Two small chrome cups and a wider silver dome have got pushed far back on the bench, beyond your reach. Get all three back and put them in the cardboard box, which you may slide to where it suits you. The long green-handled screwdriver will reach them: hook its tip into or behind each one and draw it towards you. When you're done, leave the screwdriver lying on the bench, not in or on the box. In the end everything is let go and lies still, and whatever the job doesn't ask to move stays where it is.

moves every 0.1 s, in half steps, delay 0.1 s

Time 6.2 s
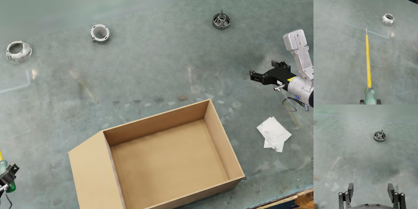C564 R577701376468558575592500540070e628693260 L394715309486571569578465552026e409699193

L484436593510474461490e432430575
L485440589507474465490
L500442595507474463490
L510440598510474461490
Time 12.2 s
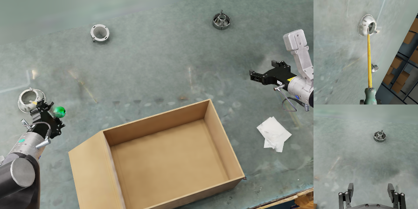C564 R577701376468558575592500540070e628693260 L432690339505557582451430551026e418707231

L504426501e438430525
L519448549502504502490
L536490596501504504490
L564516614502512500490
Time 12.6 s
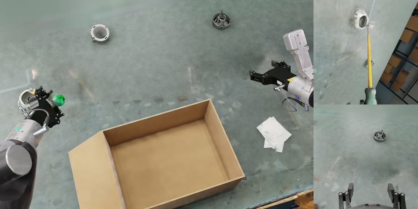C564 R577701376468558575592500540070e628693260 L436682348505557582452429552026e415699240

L576520616504520499490
L588516604504532499490
L600506591506544499490e575498570
L595496572508548499490e576494564
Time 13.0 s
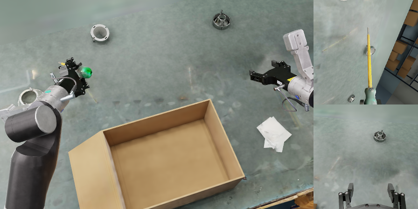C564 R577701376468558575592500540070e628693260 L453685369524553581466426558026e425697254

L595494558507548495490
L565492542505534497490
L538494528504522499490e544486533
L520496513502510500490e536498519
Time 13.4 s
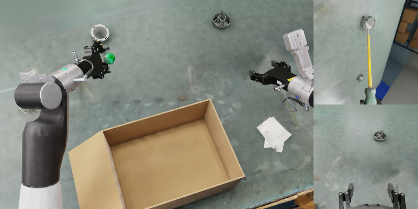C564 R577701376468558575592500540070e628693260 L467684378545550574482424562026e435695263

L514498504
hold
hold
hold
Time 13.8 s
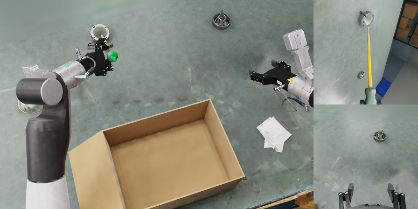C564 R577701376468558575592500540070e628693260 L468684379546550574482424562026e438695265

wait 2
L499506508
L496512514
L492524529
L488532543502500498490e530494516
L488540539e534498515
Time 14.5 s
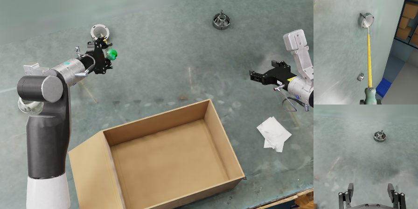C564 R577701376468558575592500540070e628693260 L465690385546549574482423562026e440694267

L496538530
L490538525
L491538523
L494528515
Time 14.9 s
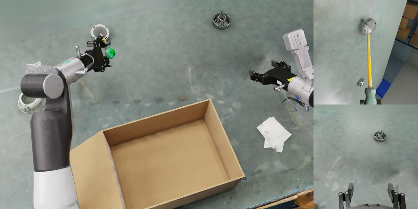C564 R577701376468558575592500540070e628693260 L464697390546549574481424562026e443693268

L497518510e516500504
L498510502e516506500
L503506492
L497508477
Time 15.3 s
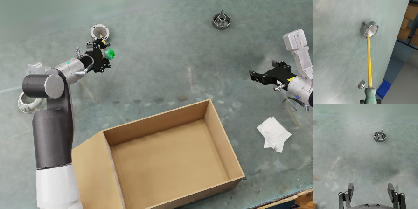C564 R577701376468558575592500540070e628693260 L463699391546548574481424562026e444694268

L493510467
L491508450500494502490
L495504439498490502490
L502504432498490502490
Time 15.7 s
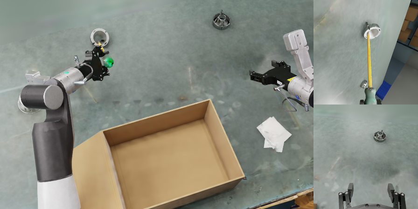C564 R577701376468558575592500540070e628693260 L463699381543549575479424562026e445701262

L502504430498488502490
L504504430496488501490
L506502432496488501490
L506502432497488504490e475530448
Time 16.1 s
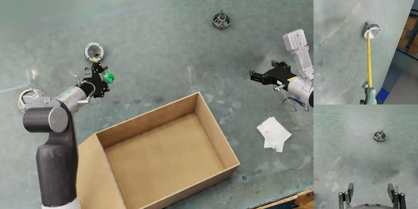C564 R577701376468558575592500540070e628693260 L463699368536552578475425561026e445710252

L506502430497490504490e466526444
L500504429497488506490
L502504430495488503490
L505500436498490502490e468510455
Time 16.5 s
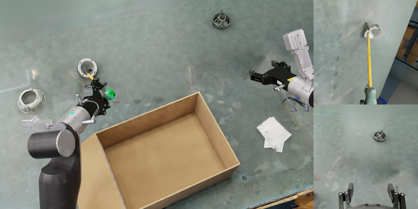C564 R577701376468558575592500540070e628693260 L464698352527554580469426560026e440714242

L502498444498490502490e453502459
L499500467497496504490
L502496488
Le478492497
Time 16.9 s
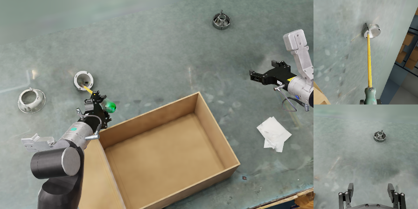C564 R577701376468558575592500540070e628693260 L464698347524555580468427560026e436715238

Le478492497
hold
hold
hold
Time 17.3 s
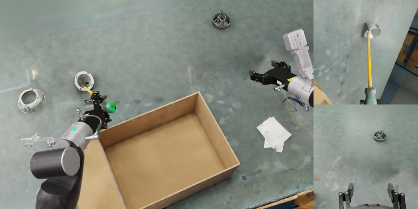C564 R577701376468558575592500540070e627694261 L464697347524555580469427560026e433714239

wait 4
R487496494497502506500 L500492500
R472492486492502513500 L500482498
R438480471486504526500e461534519 L503462494
R415468461481508536500e462526523 L505444493e457462528
R399462455478506541494 L506422499506502503490e450450535
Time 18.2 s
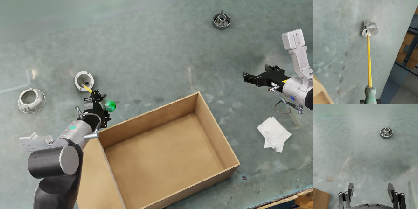C564 R564698369459560569591523534069e620699264 L465689345525555580468427560026e430710242

R398462453476508543494 L501412504509502505490
R390460450475508547493 L519442511527512508490
R394460450475508545500e512480512 L530478516542522514490
R396466450476506541495e517476511 L538514514539524512490
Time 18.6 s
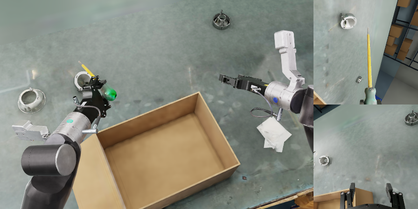C564 R544691360445556562580555522062e614703267 L469678348529540587479414547026e426707243

R408470452476508537500 L536514513537520511490
R400468449476508541495 L525514508525514508490
R396466449476506543500e466518511 L516518504514510504490e540530477
R394466448476506543495e464518511 L504512503506504503490e546528492
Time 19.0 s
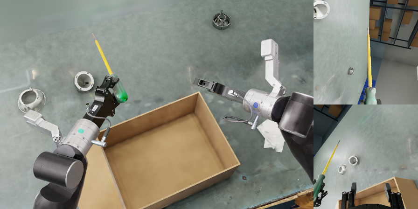C564 R525685350433549556561579504057e610704269 L474678350537523590490405529026e429713235

R398468449476508541500 L502508502
R395466446476506543495
R395468444476506543500 L500504500
R399470447476506541500 Le528512502
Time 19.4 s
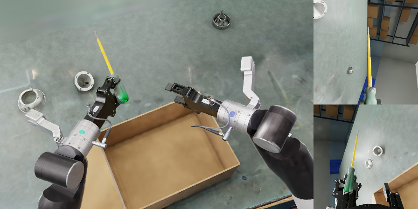C564 R502677340423535553530594483051e596711269 L474679350537523590490405529026e435716234

R401470447476504541500 Le534514503
R427478461482502530500
R452486471487502518500 L500504500
R478492487495502509500 L500504500
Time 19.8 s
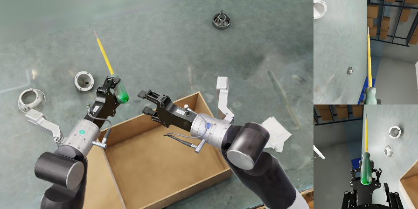C564 R490673334419526552513595472051e586715268 L474679350537523590489405529026e437717235

R491498493 L500504500
hold
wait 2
R489502504
R480504511
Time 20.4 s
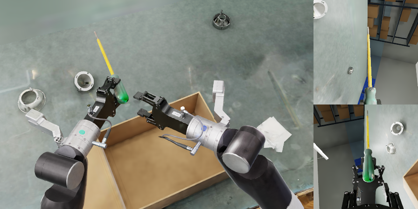C564 R488673333418525552511595471051e583716268 L474679350537523590489405529026e437717235

R465508519
R454510526
R454510524
R461508521
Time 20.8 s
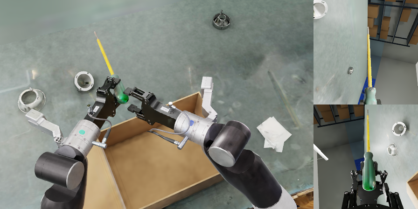C564 R479675338418525552511595471051e579715270 L474679350537523590489405529026e437717235

R474506514
R482504510
R491500505
hold
